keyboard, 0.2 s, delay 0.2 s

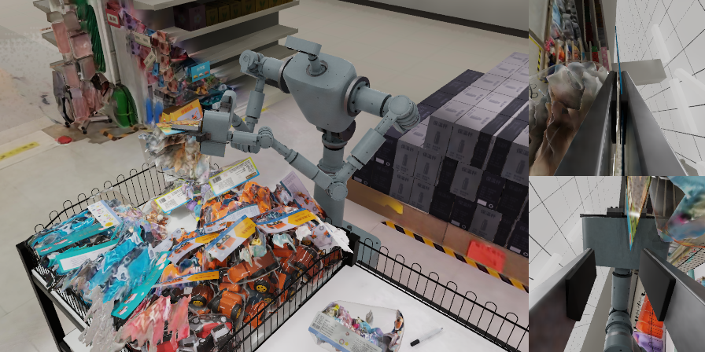R -157 779 1481, -7 -21 -97, -20 96 -19, 43. L -298 750 1378, -99 -15 1, 15 -99 7, 1. Camera 1458, 0 56 83, 100 0 0

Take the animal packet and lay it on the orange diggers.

R> d3 f1 w2 L> x1
